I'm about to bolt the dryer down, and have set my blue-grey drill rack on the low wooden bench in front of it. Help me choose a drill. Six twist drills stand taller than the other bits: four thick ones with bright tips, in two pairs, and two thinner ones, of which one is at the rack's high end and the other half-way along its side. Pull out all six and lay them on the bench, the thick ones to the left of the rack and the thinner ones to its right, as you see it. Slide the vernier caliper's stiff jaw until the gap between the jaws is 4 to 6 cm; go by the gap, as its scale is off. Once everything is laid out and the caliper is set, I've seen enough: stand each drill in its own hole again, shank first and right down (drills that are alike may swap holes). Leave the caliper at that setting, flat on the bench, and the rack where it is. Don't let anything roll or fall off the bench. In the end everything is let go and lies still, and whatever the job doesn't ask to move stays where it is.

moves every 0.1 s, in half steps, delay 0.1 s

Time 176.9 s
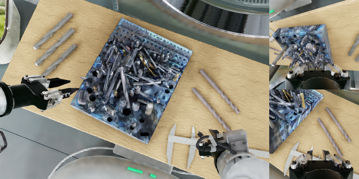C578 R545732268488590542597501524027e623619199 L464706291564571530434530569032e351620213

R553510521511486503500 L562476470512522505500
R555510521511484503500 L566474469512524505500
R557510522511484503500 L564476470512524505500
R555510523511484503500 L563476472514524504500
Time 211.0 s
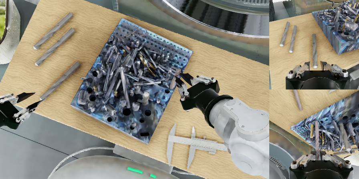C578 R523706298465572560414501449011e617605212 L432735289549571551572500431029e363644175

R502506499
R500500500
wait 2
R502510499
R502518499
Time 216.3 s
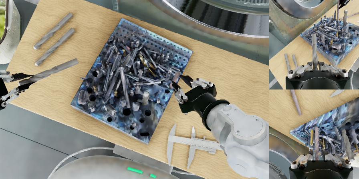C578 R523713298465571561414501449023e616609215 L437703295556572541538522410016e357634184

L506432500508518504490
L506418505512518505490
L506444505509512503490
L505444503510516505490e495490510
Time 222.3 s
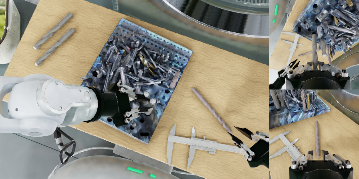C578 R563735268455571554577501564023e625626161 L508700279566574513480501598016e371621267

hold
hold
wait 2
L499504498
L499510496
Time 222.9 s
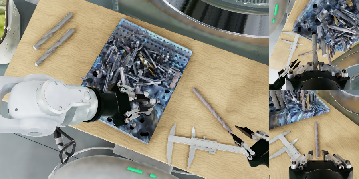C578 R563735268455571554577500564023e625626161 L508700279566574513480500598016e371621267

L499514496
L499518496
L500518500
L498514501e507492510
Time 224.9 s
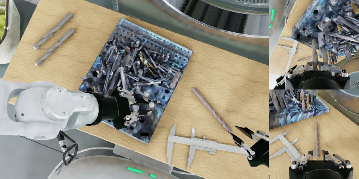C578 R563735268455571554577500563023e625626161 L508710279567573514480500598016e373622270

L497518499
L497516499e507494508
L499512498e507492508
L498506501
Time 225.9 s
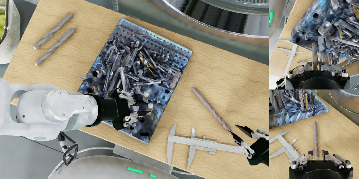C578 R562737270456571555578500563023e625627163 L508713279567573514480500598024e374622271

R484518509
R486514509
R488516510
R488516508
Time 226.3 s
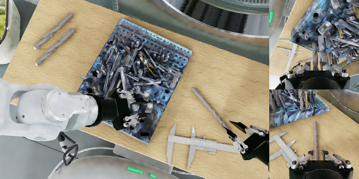C578 R560740273455571555578500563023e626629169 L508713279567573514480500598025e374622271

R489514505
R489512505
R490512507
R490512507
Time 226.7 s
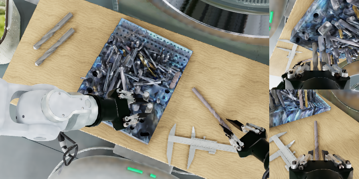C578 R559743274455571555578500563023e626630172 L508713279567573514480500598025e374622271

R491508505
R494504500499498498477
R496502499499498498477
R496500499500500500485
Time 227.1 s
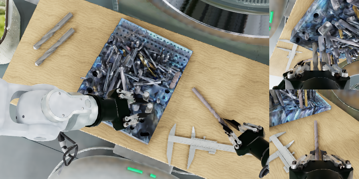C578 R558744275456571554577500563011e626631173 L508713279567573514480500598025e374622271

R496500499500500500489
R493500498500498500489
R493500498500498500489
R496500499
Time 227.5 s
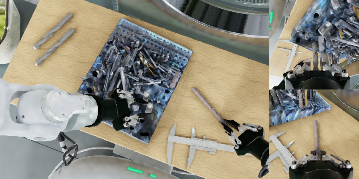C578 R558744275456571555577499563011e626631173 L508713279567573514480500598025e374622271

hold
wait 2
R500474500506490494490
R500448500512478486490
R497428503514480485490 L489486497500500500507
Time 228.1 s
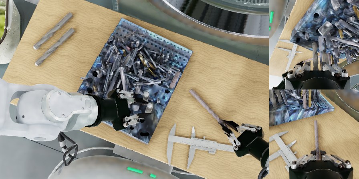C578 R557739274455572553571493570011e626629171 L508713279567573514480500598025e373621269

R490424501513484488490 L480474496500500500507
R484422501511484488490 L478464496501500497505
R492450502508492493490 L487476498
R490448503508492493490 L471474503497492499500
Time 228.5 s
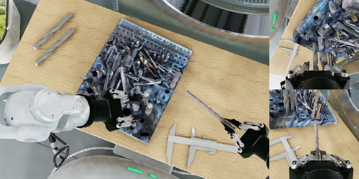C578 R554727274455572553563483576011e626625165 L504709278567572514479500598031e367620262

R487438498509488489490 L452468507493486498500
R478418505513484490490 L444460509492482496500
R487446504509490495490 L467472508497488497500
R490450503508492493490 L467488516497488497500
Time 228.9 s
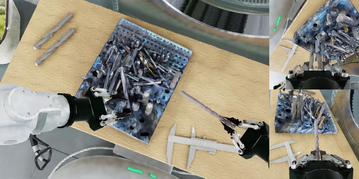C578 R551716273454571553554475580011e625623160 L494704279567573517469505595031e359621247

R487440498509488489490 L450502528495484497500
R479422500513484488490 L435508539495480497500
R489446504508490493490 L456506528497486499500
R489448504508490493490 L456508526496486499500
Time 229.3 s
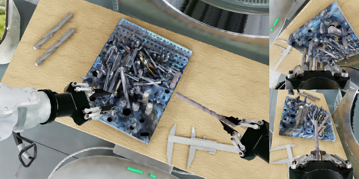C578 R548705272454572553545467583011e625622157 L484704284566572522460509591031e354622234

R485438500510486491490 L444510530495484497500
R480422502513484490490 L431512540495480497500
R490448503510492493490 L455506531495486497500
R490454503508490491490 L455506531495486497500
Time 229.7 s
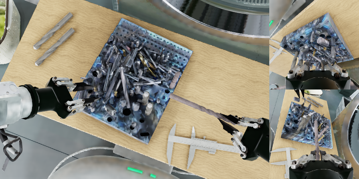C578 R544694272454572553535460585011e624621155 L473707289565572525450514586031e352622223

R489450499509486489490 L444510534495484497500
R485436505513484490490 L431512540495480497500
R490458503508490493490 L455506529497486499500
R497480505522470476490 L455506529497484497500
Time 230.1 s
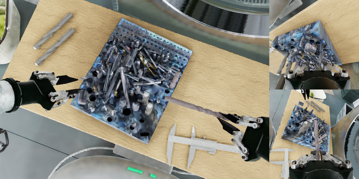C578 R542685271454572552524454585011e624621155 L463709294563572529442518579031e351623215

R501494504537446459490 L443508532494480495500
R498496501533450465490 L441512533493480498500
R500498500536444460490 L471504520467456483500
R503498501547428448490 L492500509442430468500
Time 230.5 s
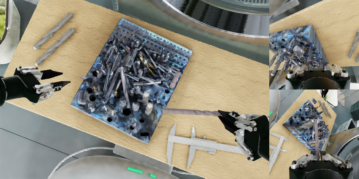C578 R542685271455572553474433569011e624621154 L454710298561572533429533562031e351624210

R503498501551422442490 L497500505434422464500
R503498503551424442490 L497500505434420464500
R503498501549424443490 L496500508434418464500
R499498498549422443490e499512496 L497500505432420463500
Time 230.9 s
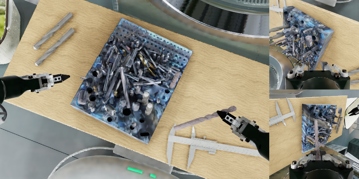C578 R543685271455572554419442510011e624621155 L454711298561571534427567490031e351626208

R471494501534446462490e504512520 L499498503437426465500
R445482507519472481490 L495500506444432469500
R440484504512482490490 L497500505462452478500
R437488501508484491490 L497500503464458480500
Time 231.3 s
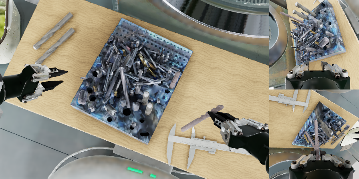C578 R535684272455571553411460478011e625622161 L454711298561571534461565435031e351628208

R432486504509484489490 L499500503459450477500
R419482502511480488490 L495502506455446476500
R448488500508488493490 L499498503474470485500
R448488502508488493490 L497498505477470486500e503520491
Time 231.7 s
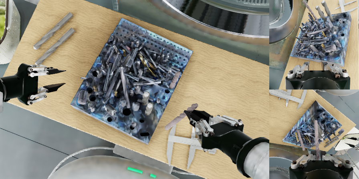C578 R523682272454572553411468467011e626622175 L454711297562571534494547412031e352630206

R439488506510486491490 L497500505462454480500
R419484502511480488490 L499500503457448476500
R448488500506486494490 L499498504476470484500
R448488500506486494490 L483508514492484494500
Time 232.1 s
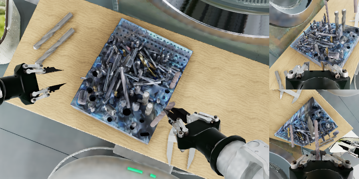C578 R512681272454572553413476457011e625621190 L454711297561571534526523406031e352634204

R441488506510486491490 L465516523494482495500
R420484504512480490490 L452524528492480496500
R448488500506486494490 L468516518496488499500
R449488503508488493490 L463516522497486499500
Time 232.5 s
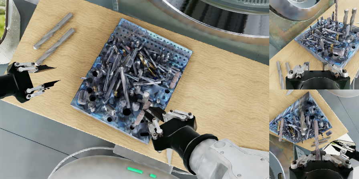C578 R500679272453572552416483448011e621619206 L448714300559571538536518409031e353635201

R440488510510486491490 L452522528496482495500
R422484505511480488490 L439532534494478495500
R451488505508488493490 L461520523496486499500
R455510504508488493490 L461520523495486497500
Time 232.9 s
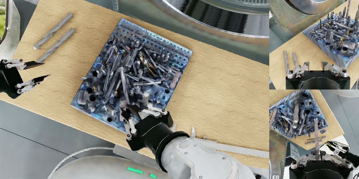C578 R489677273453572552421493439011e614618221 L439719305557571542547514413031e353637199

R450530507510486491490 L449524531494482495500
R439540500507482489490 L437532534494480495500
R462550499504490492490 L451534532496480495500
R485556500 L464538526496482495500
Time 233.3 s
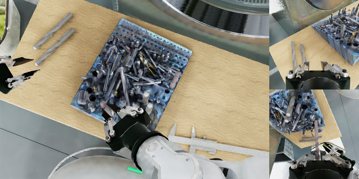C578 R480683275453571553427502432011e607620231 L430724310554570546558509419031e354639199

R497556499 L473534521495486497500
R500546500 L477526520497488499500
R500534500 L484518517497490499500
R501528502 L493518511497490497500
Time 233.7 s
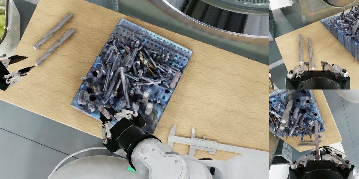C578 R480693274453571552427502432011e605625233 L427730313552571548565505424031e354641201

R499522503 L497516511497490497500
R501520502 L500514508497490497500
R501516502 L499512509499492498500
R501516504 L500512506499492498500
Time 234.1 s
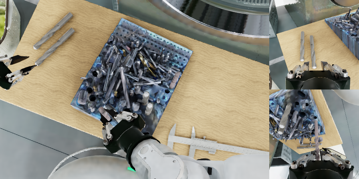C578 R480696274453571552427502432011e605627233 L427733314550570550569502428031e355643201

R501516504 L500512506497492499500
R501516502 L500512506497492499500
R501510502 L500506506
R499504503 L497502505
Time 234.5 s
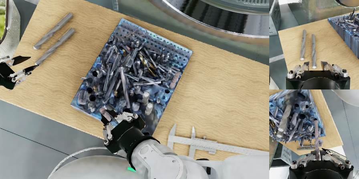C578 R480699274453572552427502432011e605629233 L428735314549570552572500431031e355644201

R499500504 L497500505
L497500503
R501500504 L497500503
R501500504 L497500503
L497498503
L497498503
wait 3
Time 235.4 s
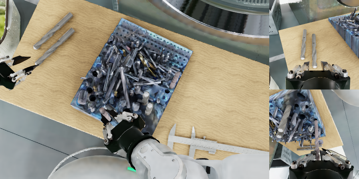C578 R480699274453572552427502432011e605629233 L427735315548571552573501432031e355645201

hold
R502504499
R506508498
R506514498
R503516497
R501518497
